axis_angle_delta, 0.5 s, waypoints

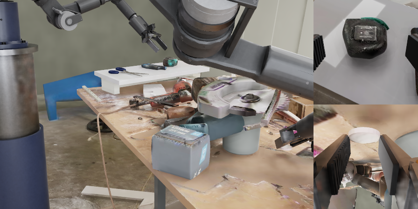R 556 -503 34, 21 78 -59, -97 26 1, 29. L 718 385 153, 40 -61 -68, -84 -53 -2, 74. Camera -109 -1064 348, 47 84 -26, 88 -48 0

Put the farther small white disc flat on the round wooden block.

right position: -1.5 -7.3 11.9; rotation: -0.52 -0.39 0.76 31.1; gripper: 2.4
left position: -0.1 0.0 -0.3; rotation: -0.37 0.08 0.93 0.3; gripper: 7.5
